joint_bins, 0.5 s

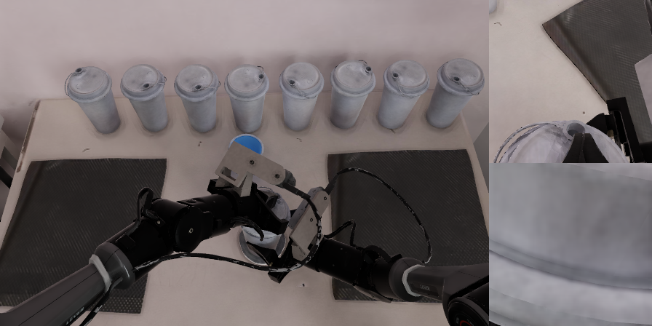R joints 25 104 -33 -40 -47 16, 317 -30 73, 52 77 -37, 83 -56 -2, 69. L joints -40 93 -67 -27 22 15, 329 -39 175, 43 -58 -69, -63 -74 23, 0. Camera -2 -14 848, 52 2 -86, -1 -100 -3

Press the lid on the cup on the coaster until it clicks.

128 128 128 128 128 126 176 128 124 115 142 144 114 0
